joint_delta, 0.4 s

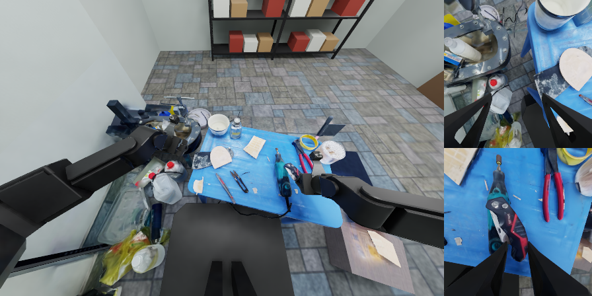R joints -20 63 74 -133 -69 -68 34, 348 -287 84, 34 -1 -94, 0 -100 2, 34. L joints 25 -48 -53 110 50 26 -61, 502 223 99, 39 -17 -91, -39 -92 0, 86. Torso joints 180. Base. Camera 218 25 568, 50 0 -87, 1 -100 0

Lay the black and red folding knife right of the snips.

R441407601493642440614466 L500500500500500500500501 B500500500
